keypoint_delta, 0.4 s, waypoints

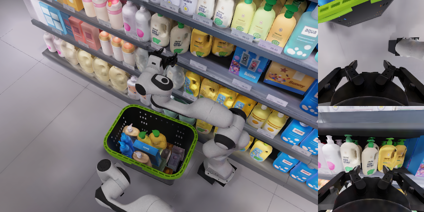R 56 1086 1078, 45 11 89, 89 -3 -45, 74. L -253 1547 455, 3 100 -5, 74 -5 -67, 85. Camera 1991, 0 83 55, 100 0 0

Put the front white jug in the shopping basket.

R526433589521494496507500489
